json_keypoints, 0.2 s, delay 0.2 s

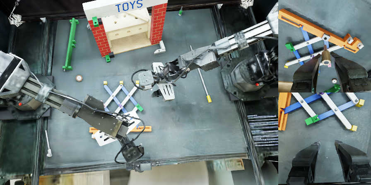R -40 -46 72, -9 48 -87, 98 19 0, 29. L -170 90 101, 14 5 -99, -46 89 -2, 17. Camera -290 14 818, 32 -2 -95, -8 -100 -1
{"right": {"points": [-28.5, -102.9, 176.9, -63.7, -50.2, 72.2, -15.7, -41.1, 72.0]}, "left": {"points": [-187.3, 83.5, 219.9, -178.6, 106.4, 101.0, -161.7, 73.4, 101.7]}}

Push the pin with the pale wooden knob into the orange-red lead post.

{"right": {"points": [-40.5, -77.4, 177.6, -77.2, -23.7, 73.8, -29.4, -13.1, 73.9]}, "left": {"points": [-192.9, 81.6, 218.4, -181.4, 97.6, 99.4, -170.8, 76.5, 99.9]}}
